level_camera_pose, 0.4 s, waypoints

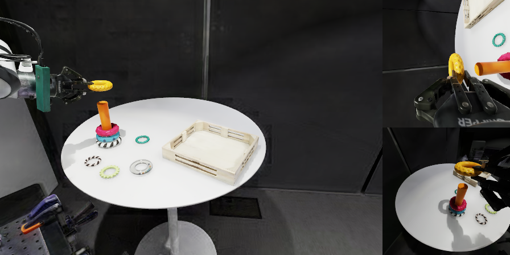R -379 258 778, 73 25 64, -20 97 -14, 23. Camera 520, 0 48 88, 100 0 0
R405564444573525564480597486023

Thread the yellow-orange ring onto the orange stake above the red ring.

R404566444575523563483597485000
